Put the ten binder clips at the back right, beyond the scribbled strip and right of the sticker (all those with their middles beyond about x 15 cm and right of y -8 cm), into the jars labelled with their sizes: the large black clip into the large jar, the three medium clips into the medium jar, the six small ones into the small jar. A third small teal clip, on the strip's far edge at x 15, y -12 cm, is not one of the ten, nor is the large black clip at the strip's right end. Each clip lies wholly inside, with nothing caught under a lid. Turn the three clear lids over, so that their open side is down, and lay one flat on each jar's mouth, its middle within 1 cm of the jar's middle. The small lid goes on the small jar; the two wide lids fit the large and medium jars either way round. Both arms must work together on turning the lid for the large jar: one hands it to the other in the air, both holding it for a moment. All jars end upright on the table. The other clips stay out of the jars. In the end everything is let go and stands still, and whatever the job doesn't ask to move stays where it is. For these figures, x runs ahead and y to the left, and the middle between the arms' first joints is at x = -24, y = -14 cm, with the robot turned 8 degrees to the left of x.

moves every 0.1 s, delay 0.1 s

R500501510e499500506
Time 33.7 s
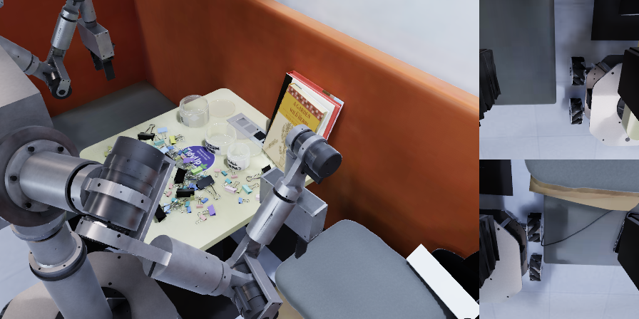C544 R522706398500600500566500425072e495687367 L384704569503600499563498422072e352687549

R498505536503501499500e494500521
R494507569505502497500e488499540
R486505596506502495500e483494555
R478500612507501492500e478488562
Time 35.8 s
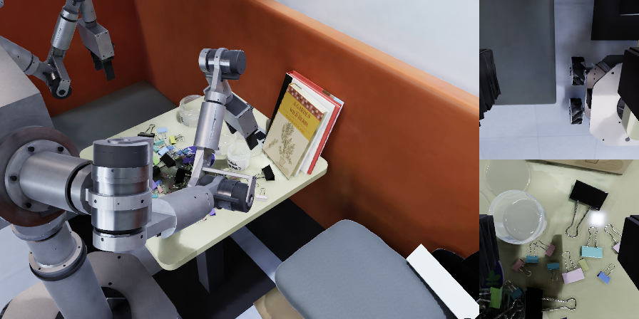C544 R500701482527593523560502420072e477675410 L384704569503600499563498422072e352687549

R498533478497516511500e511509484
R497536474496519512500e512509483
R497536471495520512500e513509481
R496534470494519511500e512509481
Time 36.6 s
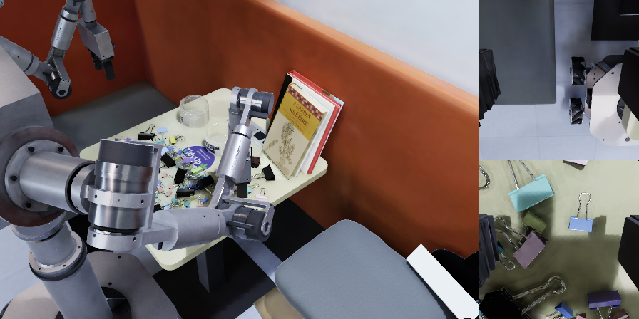C544 R497728461502600503508503400072e486682395 L384704569503600499563498422072e352687549

R499504495e502501497
hold
hold
hold
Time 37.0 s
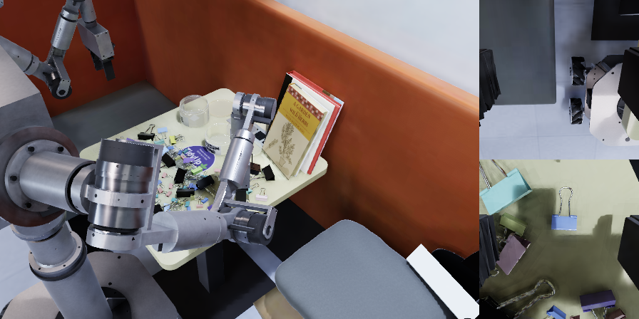C544 R497730458501600501504500400072e487683394 L384704569503600499563498422072e352687549

hold
R501500500500502500460
R501500499500503500460
R501500498500503500485
R502500498500503501500
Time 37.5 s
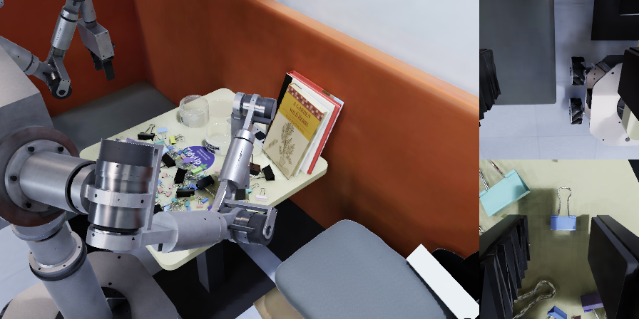C544 R497731458500600500501500400034e487683394 L384704569503600499563498422072e352687549

R501500498
hold
hold
hold
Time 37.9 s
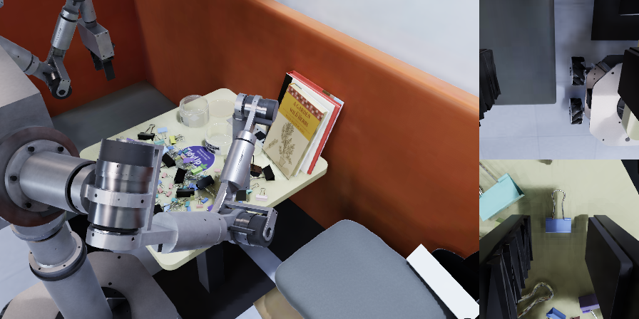C544 R497731457500600500500500400032e487683393 L384704569503600499563498422072e352687549

hold
R500507500e498502498
R500520500e497505494
R499522499e497505494
R499510498e498503497
R500502499
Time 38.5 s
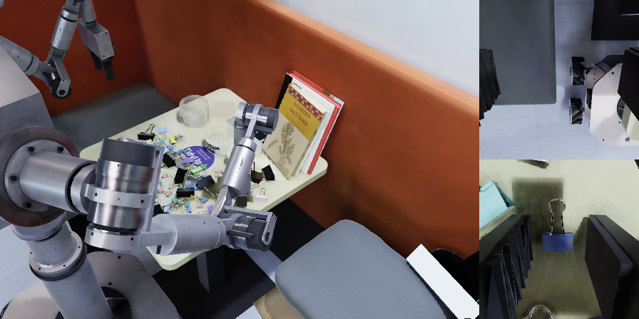C544 R498737457500600500498500400032e487684391 L384704569503600499563498422072e352687549

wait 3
R500501500
R500502500
R500502500
R500502500
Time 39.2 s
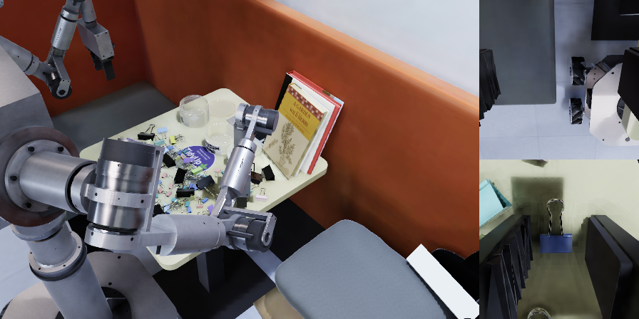C544 R498737457500600500498500400032e487685391 L384704569503600499563498422072e352687549

R500503500
R500503500
R499502500
R500502500
